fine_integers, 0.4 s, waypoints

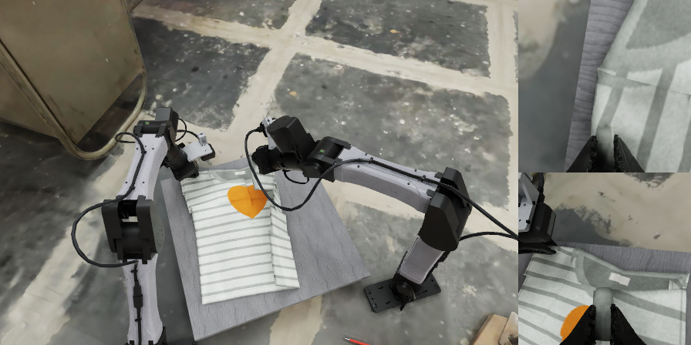R 387 -26 221, 63 43 -65, 27 -90 -34, 11. L 463 149 103, 6 -33 -94, -98 -22 1, 12. Camera -118 107 939, 53 -15 -83, -27 -96 0
38740,-2563,22135,-25200,-1743,-10054,1127,46270,14930,10286,22611,-18125,3791,1151

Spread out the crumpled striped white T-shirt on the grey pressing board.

39017,-4457,25933,-23698,-1356,-10666,0,46028,14824,9957,22427,-18200,3748,0
